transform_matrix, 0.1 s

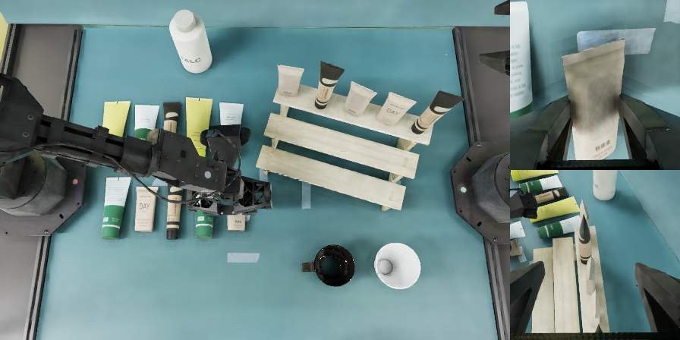R 90 -254 404, 33 80 -50, 92 -39 0, 62. L -35 59 18, -1 -10 -100, 3 -100 10, 27. Camera -173 -2 778, 27 3 -96, 2 -100 -3
right matrix: 0.197 0.922 0.334 0.090 0.463 -0.388 0.797 -0.254 0.864 -0.002 -0.504 0.404; gripper: 0.062
left matrix: 1.000 0.028 -0.007 -0.035 0.027 -0.995 -0.095 0.059 -0.010 0.095 -0.995 0.018; gripper: 0.027

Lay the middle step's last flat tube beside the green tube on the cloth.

right matrix: 0.198 0.922 0.333 0.090 0.465 -0.388 0.796 -0.254 0.863 -0.003 -0.505 0.404
left matrix: 0.999 0.032 -0.006 -0.035 0.032 -0.996 -0.087 0.060 -0.009 0.087 -0.996 0.013; gripper: 0.016
